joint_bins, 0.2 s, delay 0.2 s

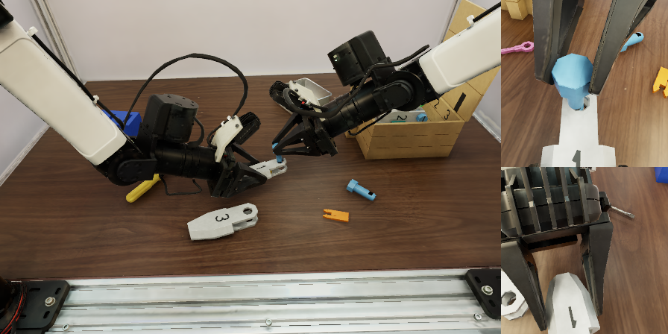R joints 43 98 50 6 -38 -30, 239 -37 103, 1 85 -53, 100 0 3, 17. L joints -53 107 38 42 19 10, 225 10 56, 24 -87 -44, -96 -26 0, 43. Camera -215 10 454, 75 1 -66, -1 -100 -3

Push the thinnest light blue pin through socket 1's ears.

128 128 128 128 128 128 0 128 128 128 128 128 128 0
